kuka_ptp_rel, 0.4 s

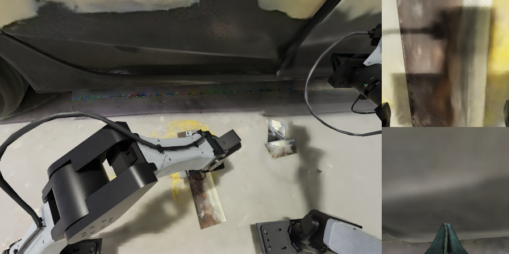R joints -23 70 47 5 -21 -5, 390 -407 379, 96 0 -28, -1 -100 -3, 0. L joints -62 137 92 -40 -10 -71, 234 -71 48, 18 1 -98, 16 -99 2, 98. Camera 57 2 670, 47 -8 -88, -8 -100 5

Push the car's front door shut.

R: PTP_REL {A1 -0.10, A2 0.18, A3 0.26, A4 -0.16, A5 -0.37, A6 -0.18}
L: PTP_REL {A1 0.05, A2 -0.06, A3 -0.06, A4 0.14, A5 0.25, A6 0.05}
